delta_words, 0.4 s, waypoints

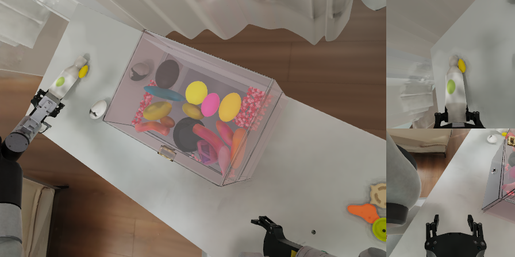R -138 725 -164, -77 63 9, 11 -1 99, 68. L -820 786 231, -13 66 74, 51 68 -52, 36. Camera 847, -37 92 12, 93 37 0

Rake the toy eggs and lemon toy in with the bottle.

R right 0 open 1 L right 17 down 1 near 12 cw 1 tipleft 1 close 36
